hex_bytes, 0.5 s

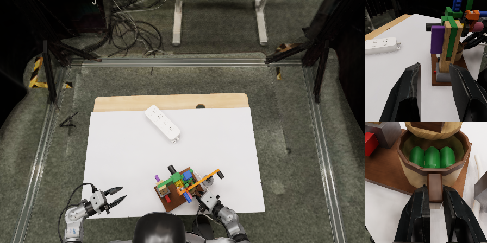R 60 1136 133, -65 50 57, 66 1 75, 14. L -229 978 122, 84 25 49, 50 0 -86, 29. Camera 1196, -1 92 38, 100 1 0

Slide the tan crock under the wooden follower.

8338348878068017F9FFF800800800800800800A4D
